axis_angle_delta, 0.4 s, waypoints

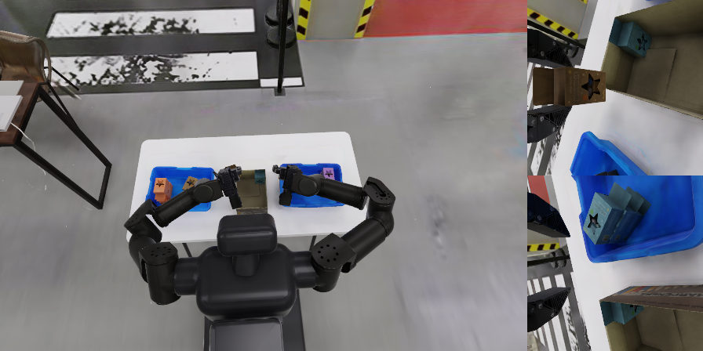R 532 -179 177, 64 4 -77, 13 98 16, 69. L 521 66 195, 64 -2 -77, -19 97 -18, 50. Camera -140 -38 1397, 46 -3 -89, -5 -100 1

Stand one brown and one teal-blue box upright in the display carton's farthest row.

right position: -0.9 -4.6 0.4; rotation: 0.96 -0.19 -0.18 15.8; gripper: 6.9
left position: 0.7 -4.8 -0.6; rotation: 0.81 0.38 -0.44 15.0; gripper: 4.5
